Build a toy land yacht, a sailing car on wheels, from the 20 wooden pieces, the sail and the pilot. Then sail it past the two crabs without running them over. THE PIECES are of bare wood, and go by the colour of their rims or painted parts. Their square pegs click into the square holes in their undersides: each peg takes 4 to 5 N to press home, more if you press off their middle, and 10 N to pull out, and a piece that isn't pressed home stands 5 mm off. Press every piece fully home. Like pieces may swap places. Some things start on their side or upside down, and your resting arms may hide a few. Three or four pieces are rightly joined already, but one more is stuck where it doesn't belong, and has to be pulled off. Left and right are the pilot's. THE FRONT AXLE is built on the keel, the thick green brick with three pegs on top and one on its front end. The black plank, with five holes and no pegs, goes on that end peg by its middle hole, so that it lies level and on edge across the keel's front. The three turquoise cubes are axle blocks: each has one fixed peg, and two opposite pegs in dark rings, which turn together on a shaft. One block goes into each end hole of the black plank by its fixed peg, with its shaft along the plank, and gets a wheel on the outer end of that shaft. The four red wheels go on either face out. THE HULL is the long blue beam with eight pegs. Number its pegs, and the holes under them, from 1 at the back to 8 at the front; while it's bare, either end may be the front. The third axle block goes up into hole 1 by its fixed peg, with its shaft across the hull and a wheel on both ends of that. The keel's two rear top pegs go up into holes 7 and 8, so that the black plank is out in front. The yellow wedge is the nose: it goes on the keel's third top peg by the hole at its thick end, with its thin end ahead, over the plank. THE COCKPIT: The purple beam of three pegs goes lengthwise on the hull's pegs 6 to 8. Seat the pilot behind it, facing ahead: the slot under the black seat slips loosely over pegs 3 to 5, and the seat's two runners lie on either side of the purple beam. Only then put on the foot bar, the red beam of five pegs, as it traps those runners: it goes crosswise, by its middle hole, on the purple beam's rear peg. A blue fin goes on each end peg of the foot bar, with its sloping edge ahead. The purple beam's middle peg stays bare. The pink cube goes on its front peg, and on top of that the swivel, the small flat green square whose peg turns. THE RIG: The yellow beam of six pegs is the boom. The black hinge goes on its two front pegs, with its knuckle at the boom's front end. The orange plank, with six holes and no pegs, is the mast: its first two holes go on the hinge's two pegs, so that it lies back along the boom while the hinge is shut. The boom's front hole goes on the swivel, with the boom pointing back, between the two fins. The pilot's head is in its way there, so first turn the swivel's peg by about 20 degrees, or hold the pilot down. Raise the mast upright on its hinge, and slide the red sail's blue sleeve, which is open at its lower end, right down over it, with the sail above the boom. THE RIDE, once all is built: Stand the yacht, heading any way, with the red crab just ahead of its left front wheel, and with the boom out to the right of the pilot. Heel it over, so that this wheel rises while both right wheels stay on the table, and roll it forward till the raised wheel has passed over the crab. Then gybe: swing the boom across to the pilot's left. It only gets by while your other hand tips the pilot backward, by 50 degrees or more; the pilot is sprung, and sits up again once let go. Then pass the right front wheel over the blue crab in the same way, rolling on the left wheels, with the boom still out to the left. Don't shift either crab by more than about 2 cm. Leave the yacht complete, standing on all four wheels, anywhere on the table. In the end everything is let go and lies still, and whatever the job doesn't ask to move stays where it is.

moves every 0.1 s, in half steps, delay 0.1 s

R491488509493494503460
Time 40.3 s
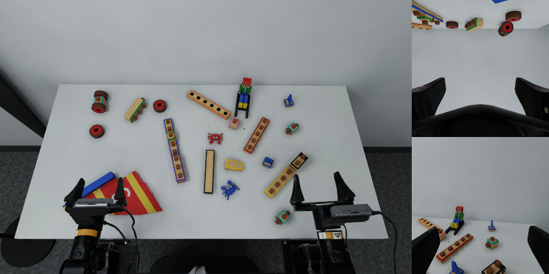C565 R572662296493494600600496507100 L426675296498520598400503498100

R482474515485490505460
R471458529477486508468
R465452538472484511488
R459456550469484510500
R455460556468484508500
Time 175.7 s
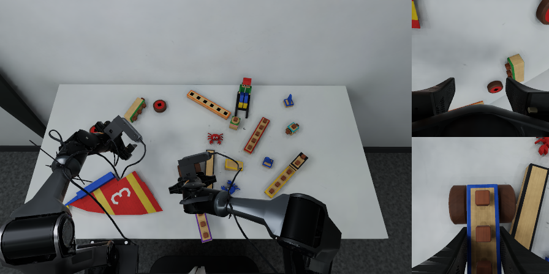C565 R487705308490587548597498524031 L433691339524584549429480568072

R495494502
R495496502
R495496502
R495496502
R495496502
R495496502
R496496502
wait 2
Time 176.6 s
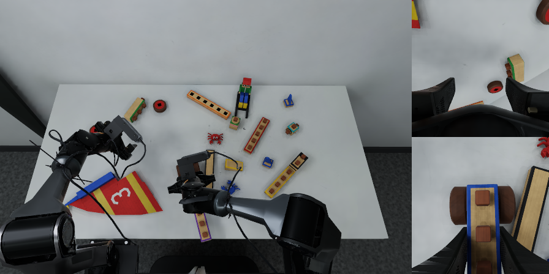C565 R486704308489587548597499524031 L433691339524584549429480568072

hold
R500500500
R502502499
R502506499
R504508498
R505510498
R509514496
R509514496
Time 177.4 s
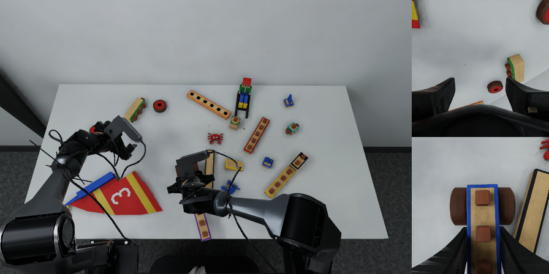C565 R485704309487587548597499526031 L433691339524584549429480568072

R509512496
R509510496
R509508496
R509508496
R510508498
R510508498
R510508498
R509508496
R509508496
R507506497
R508506498
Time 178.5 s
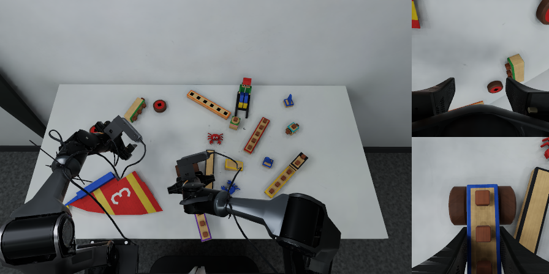C565 R486705308487587548597500526031 L433691339524584549429480568072

R508506498
R508506498
R507506497
R507506497
R505506498
R506506499
R506504499
R508504498
R506506499
R505504498
R505504498
R505504498
R506504499
R506504499
R506504499
R511516495498502496490
R516528491495502494490
R523540487493502490490
R530550484492504486490
R535558480489504485490
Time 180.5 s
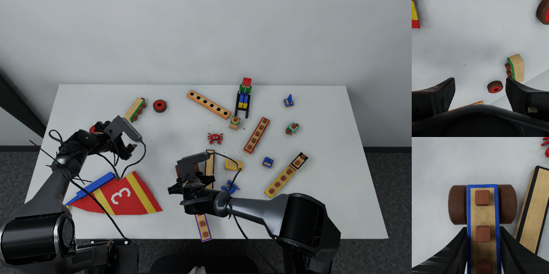C565 R486706308487587548597500526031 L433691339524584549429480568072

R540564477488506483490
R547570472490504478490
R550576470491504476490
R551574472490504478490
R554572473487504482490
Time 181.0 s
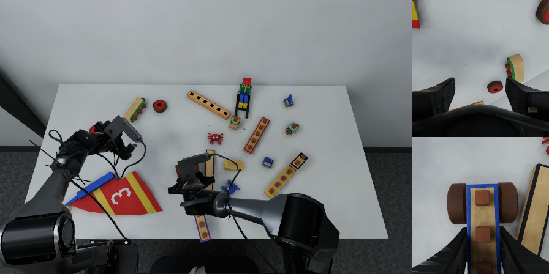C565 R486707308487586549597501524031 L433691339524584549429480568072

R554570473483504481490
R553568471479504479490
R550566470479504474490
R549564469480504470490
R550564470485504472490
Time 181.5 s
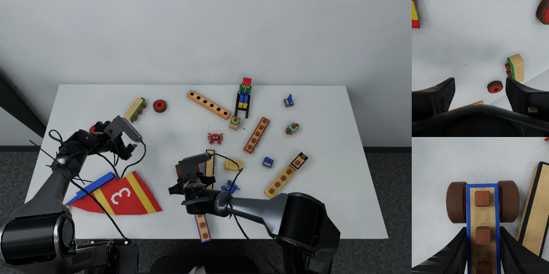C565 R486707308486587547597502525031 L433691339524584549429480568072

R551566472488504475490
R531538486495502485490
R512510497501500493490
R503498503503498497490
R498490505504498498490
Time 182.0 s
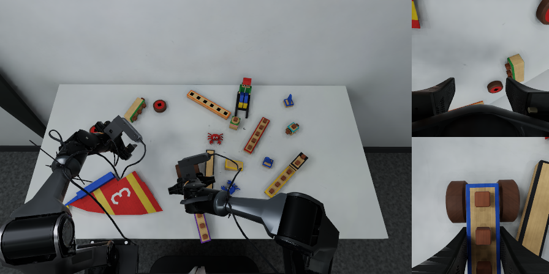C565 R486708308487587547597501525031 L433691339524584549429480568072

R500492504
R502494504
R501494502
R501494502
R501494502
R502494504
R502494504
R501494502
R501494502
R501494502
R501496502
R501494502
R499496503
R499496503
R498496501
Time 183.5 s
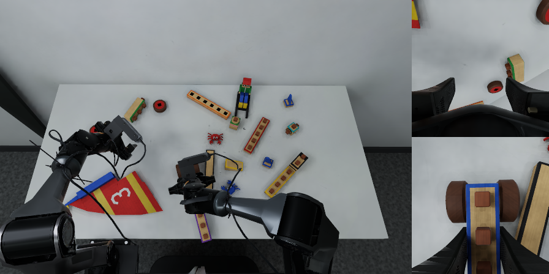C565 R486707308488587547597500525031 L433691339524584549429480568072

R498496501
R498496501
R498496501
R498496501
R498496501
R498496501
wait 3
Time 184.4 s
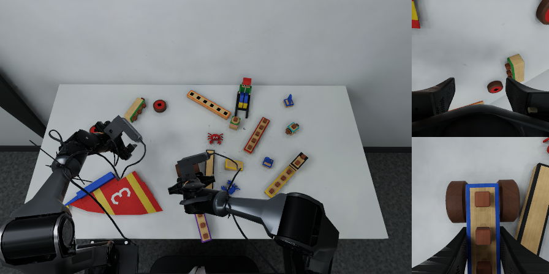C565 R486707308488587548597500525031 L433691339524584549429480568072

R496484502502500504490
R491470504
R493472503
R495476502
R499486498
R499490498
R499492498
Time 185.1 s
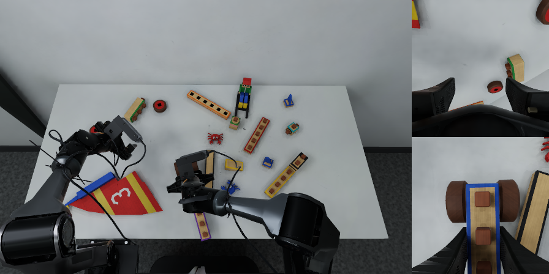C565 R485705309487586549596499527031 L433691339524584549429480568072

R499492498
R499490498
R499492498
R499492498
R499490498
R499490498
R499490498
R499490498
R499490498
R499492498
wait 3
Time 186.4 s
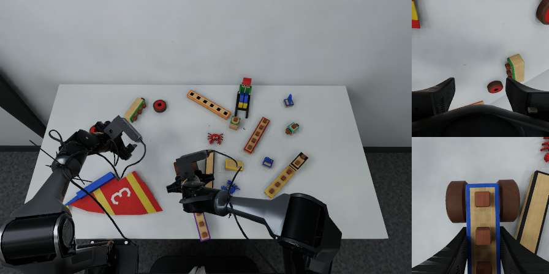C565 R485703309487586548597501526031 L433691339524584549429480568072

hold
R500506500
R502512499
R502518499
R504522498
R504520498
R502518499
R500516500
R500514500
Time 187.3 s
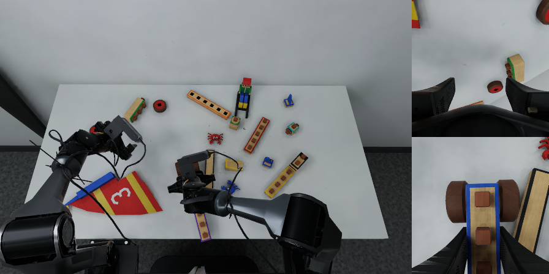C565 R486704309487586549597500525031 L433691339524584549429480568072

R500514500
R500514500
R500514500
R500514500
R499514498
R499510498
R500506500
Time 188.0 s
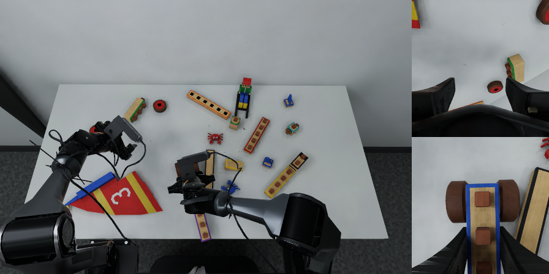C565 R486705309487586549597500525031 L433691339524584549429480568072

hold
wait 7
R491478504499498498490 L482472508509496500500
R482456508 L465444516519490502500
R461456516499492498490 L455424516525488506500
R450468521498488496490 L453416517527488505500
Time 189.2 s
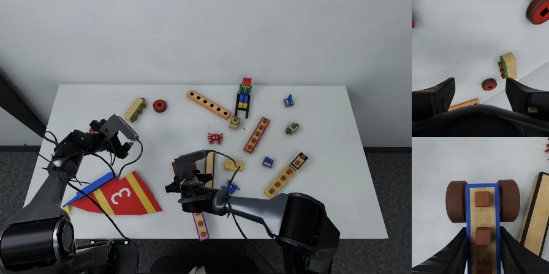C565 R483703310485586548596501527031 L429687339522581554428476565072

R443484524497486497490 L453416513527488505500
R464494518497490497490 L468442508518492505500
R465496520497490497490 L469440505518492505500
R458494524497490497490 L466434502520490506500
R446494527497486497490 L457420502523488507500
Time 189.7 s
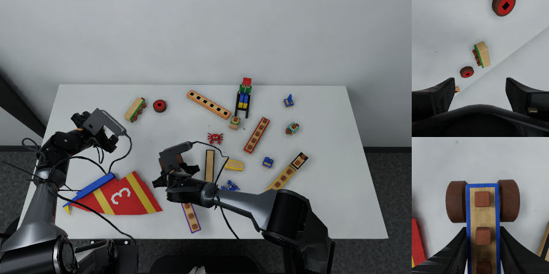C565 R472701313482587546593501536031 L422673340514573567425465555072

R463494519497490499490 L470440501518490505500
R464494518497488499490 L471438498519490507500
R459494521497486499490 L468432493519490509500
R450494525498484501490 L458418490522488510500
R464494518498488501490 L469438494517490508500
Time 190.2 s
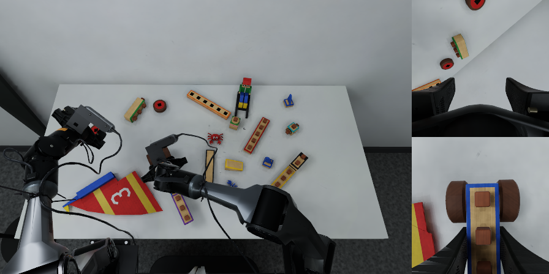C565 R463701318478588543590501544031 L415660339506564577423454544072

R463494519498486501490 L471440489517490508500
R455494523498484501490 L470434483518490510500
R454492523498482501490 L468428482520488511500
R446494527499476503490 L469424481521488512500
R441496529500472504490 L470424478521488512500
